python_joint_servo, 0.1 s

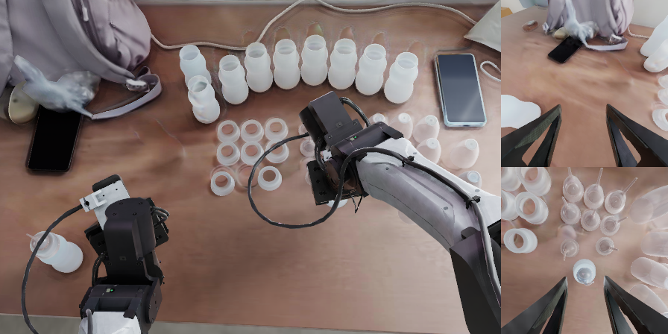R joints 32 105 68 -39 5 16, 330 -39 57, 26 6 -96, 26 -97 1, 51. L joints 2 51 12 -1 -25 -17, 254 311 87, 68 46 -58, 54 -84 -3, 63. Camera 3 9 839, 41 12 -91, 7 -99 -10
right.servo_j([0.559, 1.827, 1.192, -0.680, 0.082, 0.286])
right.gripper.move(0.051)
left.servo_j([0.039, 0.891, 0.216, -0.018, -0.441, -0.300])
left.gripper.move(0.063)

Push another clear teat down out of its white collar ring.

right.gripper.move(0.052)
left.servo_j([-0.085, 0.959, 0.281, -0.324, -0.903, -0.898])
left.gripper.move(0.064)
